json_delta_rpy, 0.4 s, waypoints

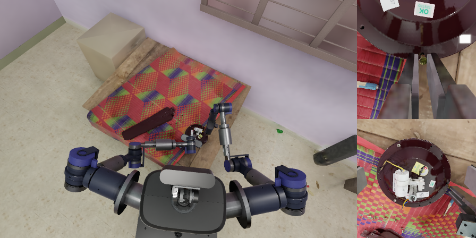R 507 -164 217, 0 0 -100, -99 17 0, 90. L 434 -59 91, 27 -10 -96, -34 -94 0, 7. Camera -120 23 1548, 46 3 -89, 10 -100 2

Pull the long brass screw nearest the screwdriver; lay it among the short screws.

{"right": {"position": {"x": 0.1, "y": 0.0, "z": 0.0}, "grip": 0.99}, "left": {"position": {"x": 0.5, "y": 0.0, "z": 13.0}, "rotation": {"roll": 0.0, "pitch": -0.1, "yaw": -0.2}, "grip": 0.03}}
